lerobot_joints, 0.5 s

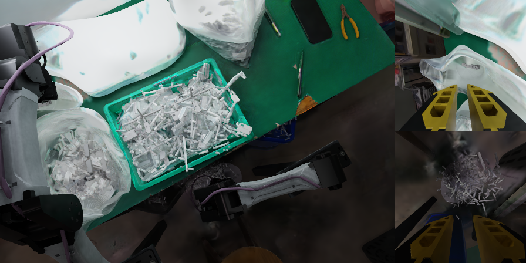R joints 78 192 83 18 0 -62, 52 -64 -430, 0 -1 -100, 64 77 -1, 34. L joints -13 137 133 -68 -33 6, 532 279 137, 38 48 -79, -13 -82 -55, 16. Camera 152 0 749, 15 -8 -99, -48 -88 0
{"right_j1.pos": 78.4, "right_j2.pos": 191.8, "right_j3.pos": 82.6, "right_j4.pos": 18.3, "right_j5.pos": -0.1, "right_j6.pos": -62.0, "right_grip.pos": 36, "left_j1.pos": -13.1, "left_j2.pos": 136.7, "left_j3.pos": 133.3, "left_j4.pos": -68.4, "left_j5.pos": -33.3, "left_j6.pos": 6.5, "left_grip.pos": 16}

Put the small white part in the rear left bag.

{"right_j1.pos": 78.4, "right_j2.pos": 182.1, "right_j3.pos": 72.1, "right_j4.pos": 20.3, "right_j5.pos": 0.3, "right_j6.pos": -62.0, "right_grip.pos": 36, "left_j1.pos": -15.7, "left_j2.pos": 134.1, "left_j3.pos": 136.4, "left_j4.pos": -75.7, "left_j5.pos": -34.9, "left_j6.pos": 3.6, "left_grip.pos": 17}
